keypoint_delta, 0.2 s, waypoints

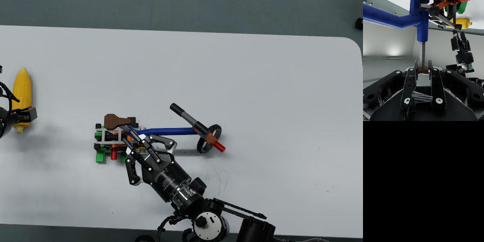R -113 857 227, -66 14 74, -70 22 -68, 22. L -430 977 331, 0 87 50, 100 -4 8, 71. Camera 1044, 0 95 30, 100 0 0

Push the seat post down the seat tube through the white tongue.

R500500500503499503497501497 L497506503500502499491497501
